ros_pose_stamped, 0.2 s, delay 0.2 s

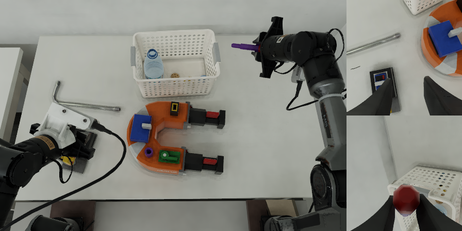R 450 -229 249, 57 19 -80, -82 16 -55, 22. L 216 220 237, 54 -20 -82, -42 -91 -5, 33. Camera 2 5 856, 39 -1 -92, -1 -100 1
right_pose: {position: {x: 0.4498, y: -0.2286, z: 0.2491}, orientation: {x: -0.635, y: 0.705, z: -0.127, w: 0.289}}
right_gripper: {position: 0.0215}
left_pose: {position: {x: 0.2163, y: 0.2196, z: 0.2365}, orientation: {x: 0.929, y: -0.212, z: 0.300, w: 0.041}}
left_gripper: {position: 0.0329}

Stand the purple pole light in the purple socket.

right_pose: {position: {x: 0.3827, y: -0.1324, z: 0.2895}, orientation: {x: -0.797, y: 0.489, z: -0.244, w: 0.257}}
right_gripper: {position: 0.0072}
left_pose: {position: {x: 0.2166, y: 0.2576, z: 0.2253}, orientation: {x: 0.932, y: -0.085, z: 0.351, w: 0.035}}
left_gripper: {position: 0.0338}
